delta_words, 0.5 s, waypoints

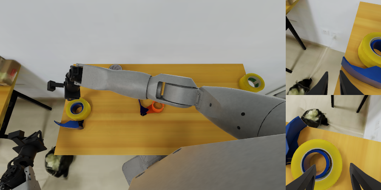R -397 703 282, -56 81 -15, -23 3 97, 49. L -503 691 81, -25 56 79, 95 0 31, 17. Base. Head -29 68. Camera 852, 0 93 37, 100 0 0

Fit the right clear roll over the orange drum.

R right 179 down 1 away 27 cw 10 open 5 L right 0 open 1 B500500500
